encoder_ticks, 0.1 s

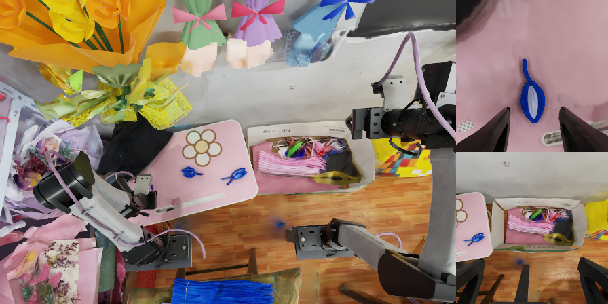R joints -12 75 90 -78 -6 -12, 281 -318 492, 46 0 -89, 2 -100 0, 90. L joints 33 131 17 39 11 35, 193 360 53, 31 -3 -95, -7 -100 1, 46. Camera 59 36 1029, 29 -1 -96, -6 -100 -1
1910,2904,3069,1162,1982,1912,90,2418,3540,2239,2491,2173,2447,46

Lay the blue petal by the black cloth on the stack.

1910,2904,3069,1162,1982,1912,90,2419,3545,2240,2493,2174,2448,47
